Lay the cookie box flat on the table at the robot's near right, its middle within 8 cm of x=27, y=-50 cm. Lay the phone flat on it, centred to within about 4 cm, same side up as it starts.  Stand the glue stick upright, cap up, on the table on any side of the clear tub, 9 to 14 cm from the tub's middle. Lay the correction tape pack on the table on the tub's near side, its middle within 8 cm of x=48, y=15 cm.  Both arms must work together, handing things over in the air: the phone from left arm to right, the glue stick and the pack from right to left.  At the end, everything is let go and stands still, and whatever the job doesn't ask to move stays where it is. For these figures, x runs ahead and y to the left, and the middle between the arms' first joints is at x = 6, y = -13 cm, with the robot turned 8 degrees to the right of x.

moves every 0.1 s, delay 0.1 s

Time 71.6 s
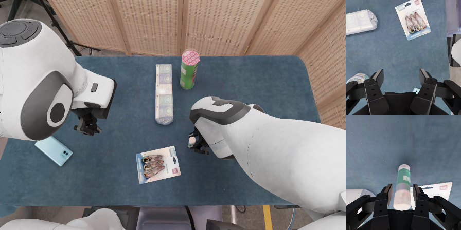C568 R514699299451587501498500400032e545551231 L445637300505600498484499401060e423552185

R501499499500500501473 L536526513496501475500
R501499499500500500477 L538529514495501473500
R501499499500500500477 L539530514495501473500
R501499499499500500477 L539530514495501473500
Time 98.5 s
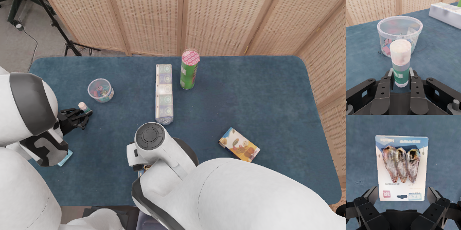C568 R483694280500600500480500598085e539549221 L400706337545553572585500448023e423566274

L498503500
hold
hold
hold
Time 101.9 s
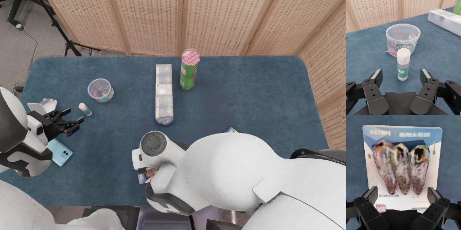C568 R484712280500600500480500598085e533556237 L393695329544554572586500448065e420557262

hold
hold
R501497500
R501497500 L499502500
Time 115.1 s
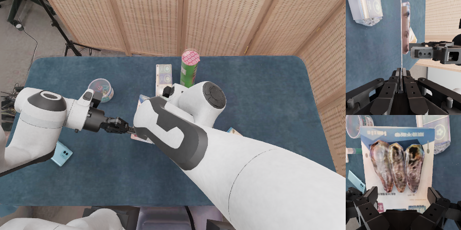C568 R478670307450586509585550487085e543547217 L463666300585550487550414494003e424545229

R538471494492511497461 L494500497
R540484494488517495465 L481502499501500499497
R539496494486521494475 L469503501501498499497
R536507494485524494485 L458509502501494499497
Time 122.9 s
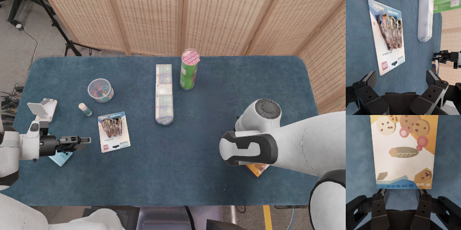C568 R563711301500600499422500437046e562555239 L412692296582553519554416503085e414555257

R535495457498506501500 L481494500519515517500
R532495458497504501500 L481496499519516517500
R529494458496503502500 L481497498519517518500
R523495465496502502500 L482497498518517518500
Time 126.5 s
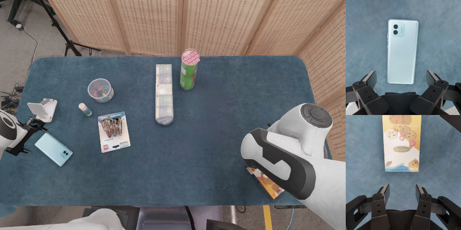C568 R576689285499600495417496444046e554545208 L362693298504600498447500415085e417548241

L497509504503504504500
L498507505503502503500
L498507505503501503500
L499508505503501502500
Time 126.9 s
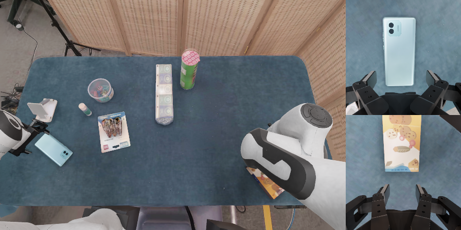C568 R576689285499600495417496444046e554545208 L361697298502600497443498418085e417550245

L498506505504501502500
L498503505504500502500
L497501505504500502500
L497499505503500502500
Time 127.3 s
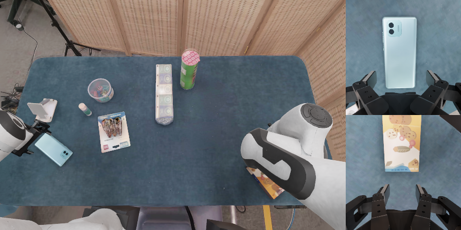C568 R576689285499600495417496444046e554545208 L362699298502600497443499418085e417550247

L497498505503500502500
L497498505503500502500
L497498504503500502500
L499499502
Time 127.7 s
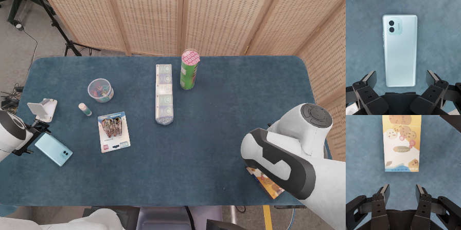C568 R576689285499600495417496444046e554545208 L361699299501600498443499418085e417551248

hold
L502500499
L502500498
L502499499
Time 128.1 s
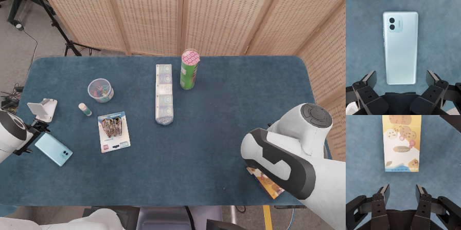C568 R576689285499600495417496444046e554545208 L360699299499600500443500418085e417551247

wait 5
L501503500
L501507500
L501517500
L500525500
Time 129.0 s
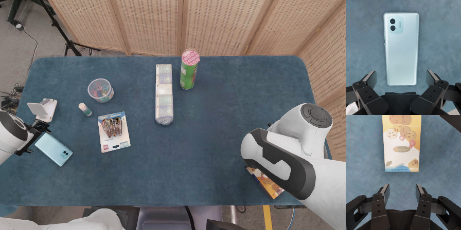C568 R576689285499600495417496444046e554545208 L361699300500600501443501418085e416551248

L498528499
L496529498
L495527499
L494522501
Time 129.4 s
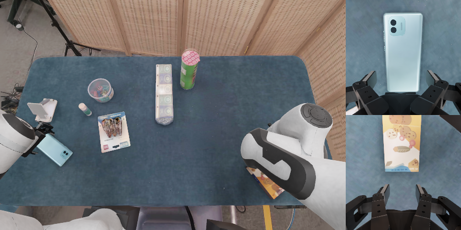C568 R576689285499600495417496444046e554545208 L363704299500600502443502418085e416553252

L493518503
L493515504
L493514505
L493514505
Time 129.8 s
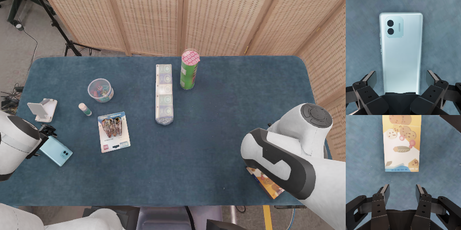C568 R576689285499600495417496444046e554545208 L363708298500600501443501418085e415554255

L493514505
L493514505
L493514505
L493513505
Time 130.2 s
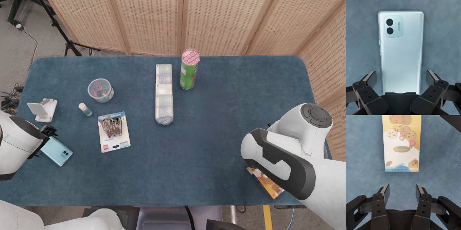C568 R576689285499600495417496444046e554545208 L363710298500600501443501418085e414556257

L494511505
L494510505
L494508505
L494508505
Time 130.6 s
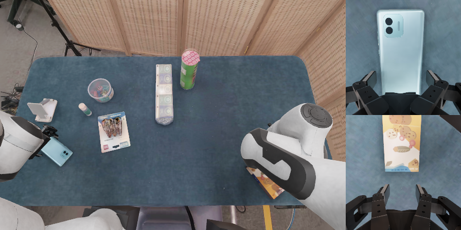C568 R576689285499600495417496444046e554545208 L363711298500600501443501418085e413556258

L494507505
L494507504
L496506503
L498504502
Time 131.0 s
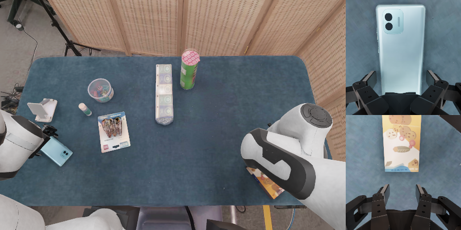C568 R576689285499600495417496444046e554545208 L361712299500600500443500418085e413557260

hold
hold
L501497499
L501497499
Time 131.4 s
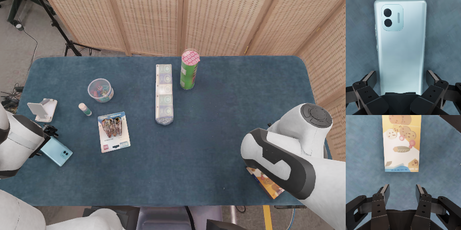C568 R576689285499600495417496444046e554545208 L361713300499600500443499418085e412559262

L502497499
L502497499
L502497499
L502497499
L502497499
L502497499
L502498499
L502498498
L502499498
L502500497
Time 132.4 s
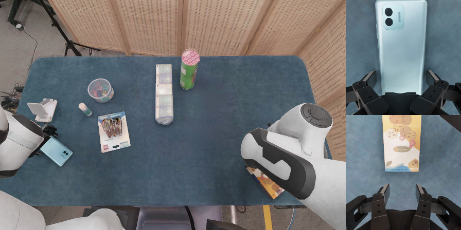C568 R576689285499600495417496444046e554545208 L361713300499600500443500418085e412558261

L502500498
hold
hold
hold
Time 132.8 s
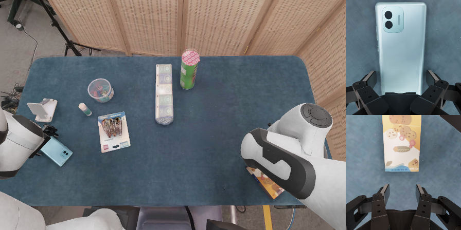C568 R576689285499600495417496444046e554545208 L361713299500600500443500418085e413558261

hold
R497500501500499501539 L499500500500500500460
R493499502500498501539 L499500500500500500460
R481497505501495503536 L499500500500500500460
R470494508501492505527 L499500500500500500460
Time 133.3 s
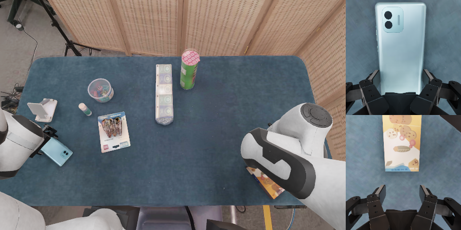C568 R576689286499600495417496444063e554545208 L361713299500600500443500418072e413558261

R459492510502490506517 L499501500500500500460
R453490510502488507508 L499501500500500500460
R451489509502487507500 L499496500
R451487508502487507500 L499492501
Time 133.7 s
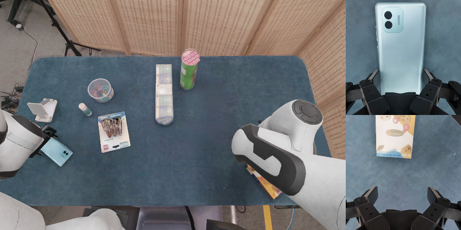C568 R566688289494600497422493438085e553545208 L361713299500600500443500418071e413558260

R451486507502487507500 L502479501
R451485507502486507500 L504468502
R451485506502486507500 L517463505500498499490
R452484506503486507500 L531462506501496498490
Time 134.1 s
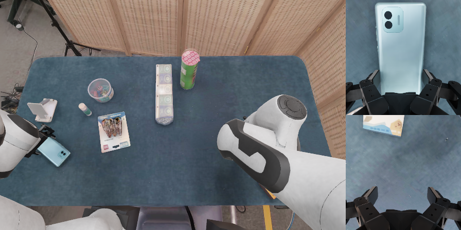C568 R552686293488599499430491430085e551545208 L360709299500600499442499418071e414556257

R452484506503487507500 L545471507501494497490
R452485506503487507500 L553479506500493497490
R452485506503487507500 L556486505500493497490
R451485506503486508500 L555489504499493498490
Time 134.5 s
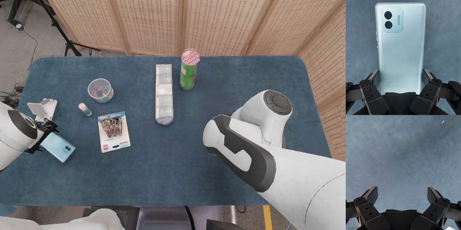C568 R539683297482598501438490422085e550545208 L371701301503600499446501416071e418551248

R451486506503486508500 L553490504499493498490
R451487507503486508500 L552490505500493498490
R451488507504487507500 L551490506500492497490
R451490508504487507500 L552490507500492497490
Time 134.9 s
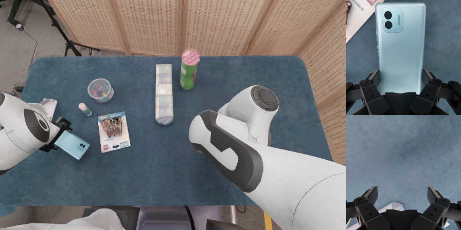C568 R525679300476597503448490415085e549545208 L386699302506600498451502413071e421548242

R451491508504487507500 L552489507500493497490
R451491509504487507500 L552489507500493498490
R452492510505487507500 L553490507499493498490
R451492511505487507500 L553490506499493498490
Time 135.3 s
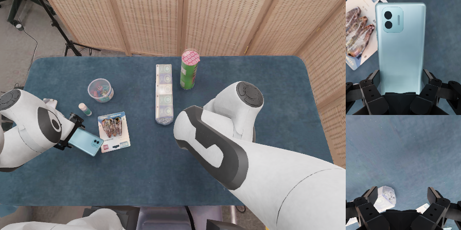C568 R511676302469595504458490410085e548545209 L400697304510600498456503410071e423547238

R451492512506487506500 L552490506499493497490
R451492513506487506500 L552490506499492497490
R451492513507488506500 L552490507499492497490
R451492513508488506500 L553491507500491497490
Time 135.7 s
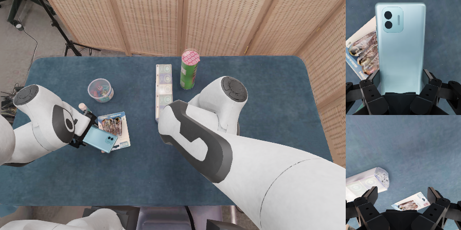C568 R498673305463593504469492405085e546546213 L414695305512599497461502408071e425546234

R454493513508488506500 L554491507500492497490
R456493512507489506500 L554491507499492497490
R465495510506491505500 L554491506499492496490
R474496509505493503500 L554491507499491496490
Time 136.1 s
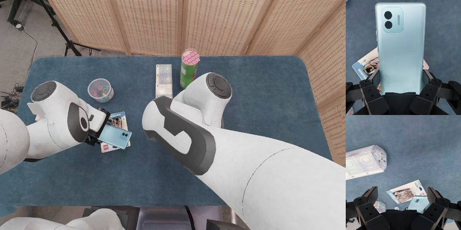C568 R485671309458590506479496402085e544546217 L429693307515599497466502406071e427545233

R484498506504495502500 L553491508499491496490
R490499504503497501500 L553491508498491497490
R494499502503497501500 L554490510498492497490
R495499501503498501500 L554490511498492497490
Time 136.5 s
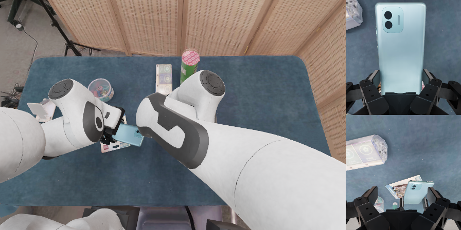C568 R481670310456590506482497402085e544547219 L443692308519598497472502404071e430545232

R495499500503498501500 L553490512498492497490
R495499500502498501500 L548492511498492497490
R496499499 L540494510498493497490
R497499499 L534496509498494498490
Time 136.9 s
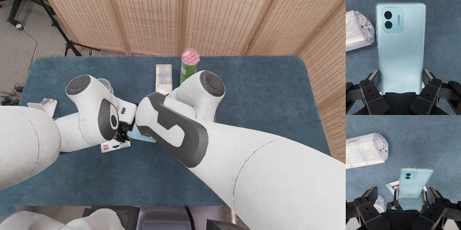C568 R480670311455589507483499401085e544547219 L457689309522598496477502403071e432545232

L528498509498494498490
L525499509498495499490
L522500508498495499490
L520501508498496500490
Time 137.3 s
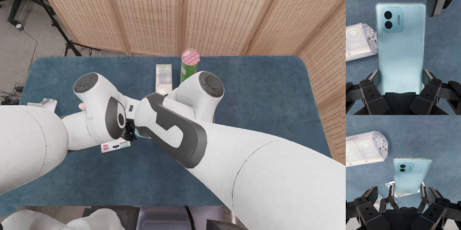C568 R480670310455589507484499401085e543547219 L463687310524597497480501402071e433545231

L519502507498496500490
L518502507498496500490
L518502507499496499490
L518502508499496499490
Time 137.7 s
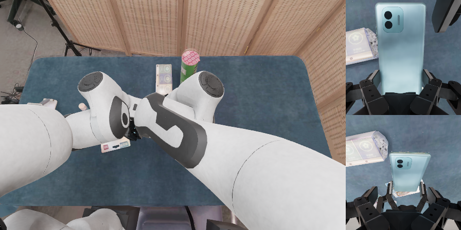C568 R480670310455589507484499401085e543547219 L466687310524597496482501402071e434545232

L516502507499497499490
L513502507
L511502507
L509503507
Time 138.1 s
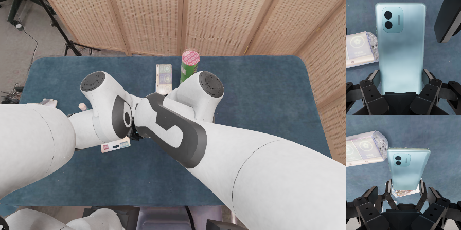C568 R480670310455589507484499401085e543547219 L468687311525597496482501402071e434545232

L509503507
L509503506
L508503506
L506502504
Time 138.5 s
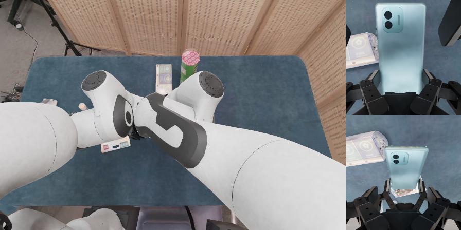C568 R480670310455589507484499401085e543547219 L469687311526597496483501401071e435545233

L503501503
hold
hold
L498499499
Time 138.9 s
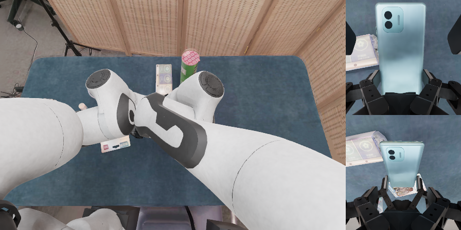C568 R480670310455589507484499401085e543547219 L471688312525597496484500401071e436546235

L498499499
L498499499
L498499499
L498499499
L498499499
L498499499
L498499499
R502504500 L498499499
R503508500 L498499499
R507518499 L498499499
R509526499 L498499499
R510528499 L499499499
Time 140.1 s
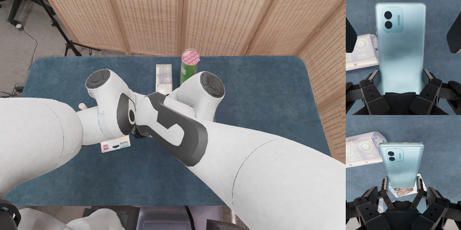C568 R480671311454589507483499401085e543547220 L471688312525597496485500401071e436546235

R510529499
R509525500
R507521500
R506516500
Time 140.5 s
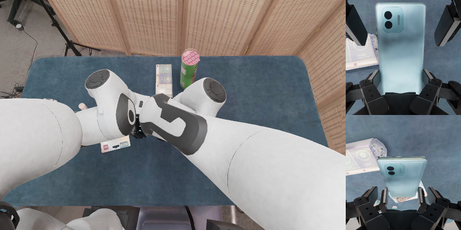C568 R482678310454589506483498402085e543549224 L471687312525597496485500401071e436546235

R505514499
R505512499
R504512499
R504512499
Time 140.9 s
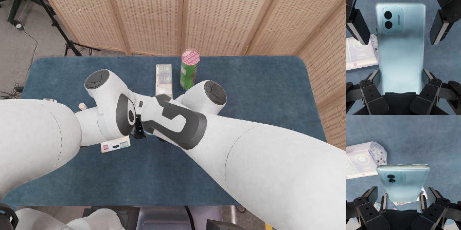C568 R483681310454589506483498402085e543550227 L471687312526597496485500401071e435546234

R504512499
R504511499
R504510499
R504508499
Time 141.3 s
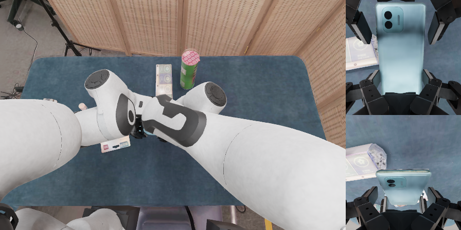C568 R484683310454589506483498402085e543550228 L471687312526597496484500401071e435546234

R503507499
R503506499
R502505499
R502505498501499499460
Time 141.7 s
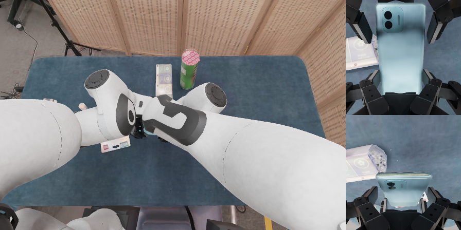C568 R484683310454589506483498401085e543550228 L471687312526597496484500401071e435546234

R501504498501499499460
R500502498501499500460
R499500500501500500460
R500500500500500500460
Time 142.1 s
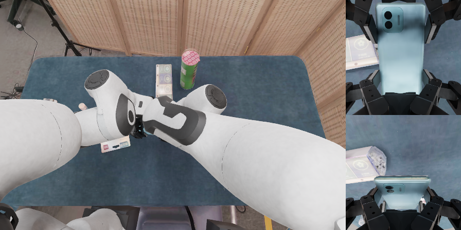C568 R485684310455589507484499401072e543550229 L470687312525597497484501401071e435546234

R500500500500500500460
hold
hold
L501500499499500500514
L501500499499500500514
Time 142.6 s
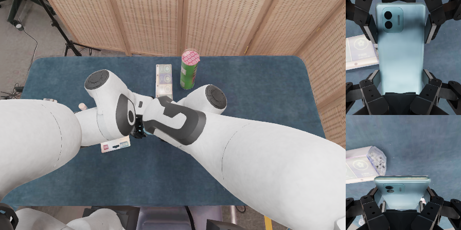C568 R485684310455589507484499401072e542550229 L470687312525597497484501401071e435546234

L501500499499500500514
L501500499499500500507
R499498501 L500496500
R499496501 L498493500
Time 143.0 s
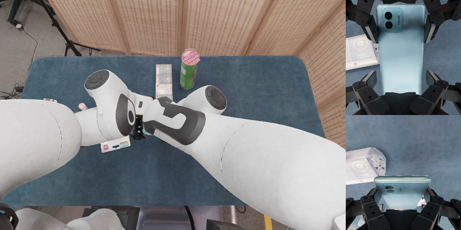C568 R485685310455589507484499401072e542551229 L470687312525597496484500401085e435546234

R499496502 L495481501
R499496502 L492471503
R503496501 L490461506
R508496500 L489454509
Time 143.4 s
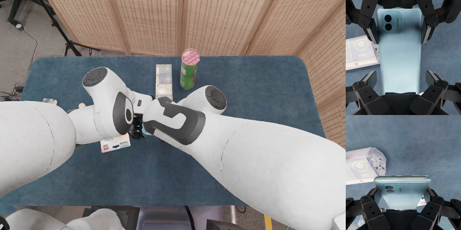C568 R485685310455589507484499401072e543551229 L470684312526596495484499401085e434545231

R520497496501497499490 L491452514
R532497492501494498490 L492453518
R540498486501487495490 L494456522
R544498481501481492490 L495459525
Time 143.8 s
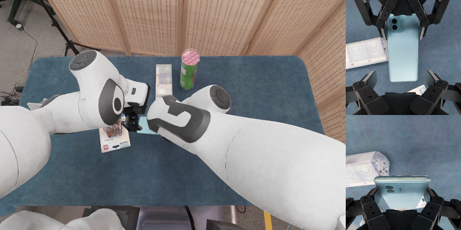C568 R490686311456589507486501401072e544550229 L469670316527596496483500401085e430544223

R544497478501477490490 L495463526
R541497476501475490490 L496466526
R540497475500474490490 L495475521
R540498474500473491490 L495482516499499503500
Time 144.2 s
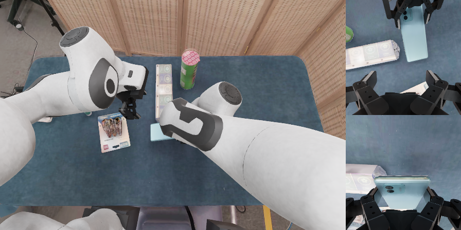C568 R501686307464593501507504400072e546549226 L469659322527596496483501401085e429544221

R540498475499473491490 L495491510499499503500
R541498475498473491490 L495497507499499503500
R541498476497473492490 L495501505
R541498476497473492490 L495502504
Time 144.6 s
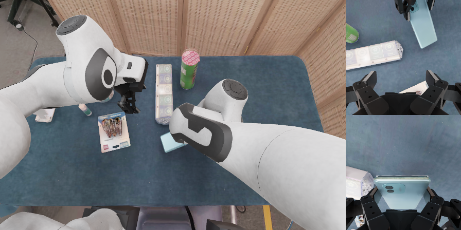C568 R512687303473596494534504406072e548548223 L469655325527596497483501401085e429544221

R542498476496472493490 L495502504
R542498476495472493490 L495502504
R542498476495472493490 L496501504
R542498477494473494490 L497501504
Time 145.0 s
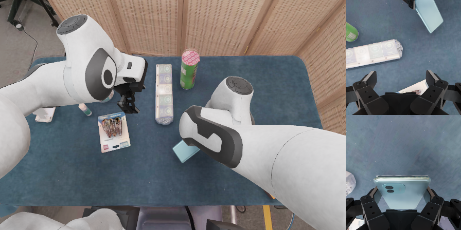C568 R522688298482597486558499419072e549547222 L468655325526597496484501401085e429544221

R542498476494473494490 L499501503
R542498476493473495490 L500501502
R542498476492473495490
R542498476491473495490
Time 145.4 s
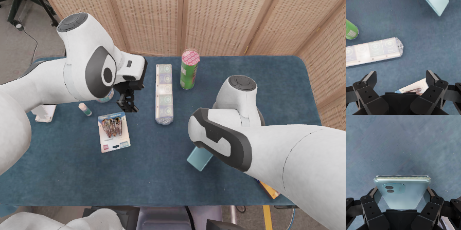C568 R533689294492597478577492437072e551547221 L467656326525597496484500401085e429544222

R542498477491473496490
R542498478490473496490
R542498478489473497490
R543498478488473497490
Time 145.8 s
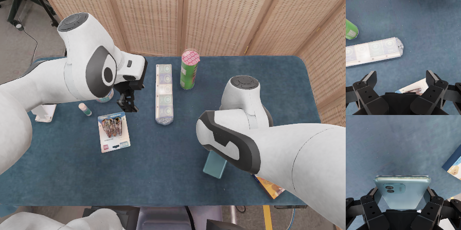C568 R544689289502596471591486461072e552547221 L467656326525597496484500401085e429544223

R543499479488474498490
R543499480487474498490
R542500480486474499490
R542501480485475499490
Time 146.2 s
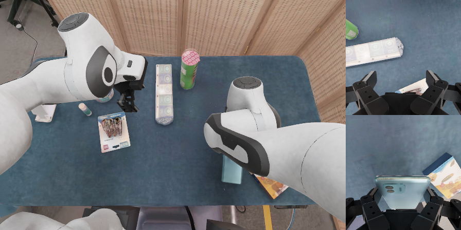C568 R554689285512593465598483488072e553547222 L467656326525597496484500401085e429544223

R542502480484475499490
R543502481484475500490
R543502482483476500490
R543501483482476500490
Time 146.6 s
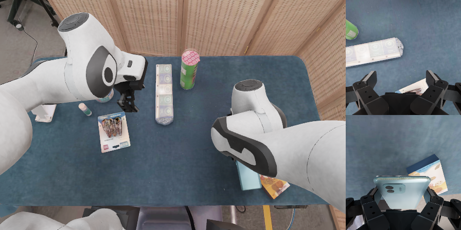C568 R565690280521588458597484515072e554548223 L467656326525597496484500401085e429544223

R543500483481477501490
R543500484481477501490
R543503484481478501490
R543507484480479501490
